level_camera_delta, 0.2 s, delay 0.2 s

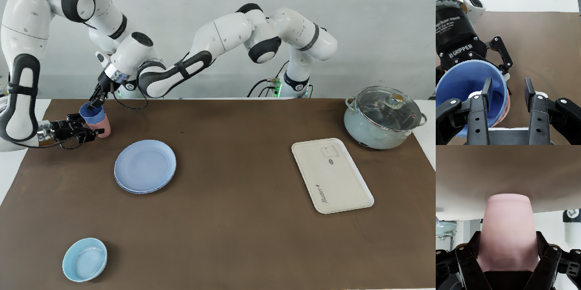R -446 823 691, 75 37 54, -59 0 81, 73. L -460 745 729, -68 71 -16, -14 9 99, 42. Camera 878, 2 81 59, 100 -3 0

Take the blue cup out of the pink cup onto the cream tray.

R500500500500500500460 L500500500500500500460
